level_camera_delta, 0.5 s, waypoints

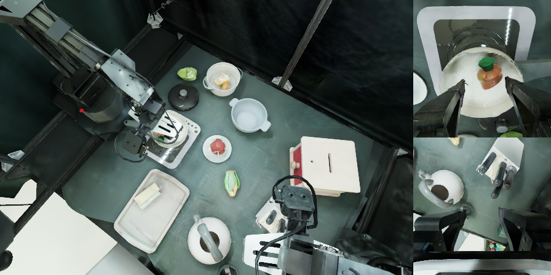R 134 503 -62, 1 100 0, 99 -1 -15, 47. L -135 651 261, 2 100 -1, -88 2 48, 48. Camera 730, 0 94 35, 100 0 0

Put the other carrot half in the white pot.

R500500500500500500499 L499528500500501500497
